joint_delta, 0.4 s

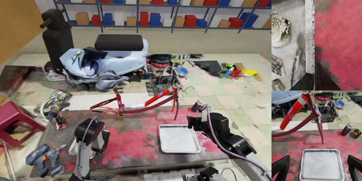R joints 22 52 60 -45 19 12, 277 -299 498, 83 -3 -56, -2 -100 3, 90. L joints -17 130 26 38 -29 5, 293 347 84, 48 36 -80, -14 -86 -48, 2. Camera -44 80 1101, 66 -4 -75, -3 -100 3

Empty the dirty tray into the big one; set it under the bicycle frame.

L368415476396489441498
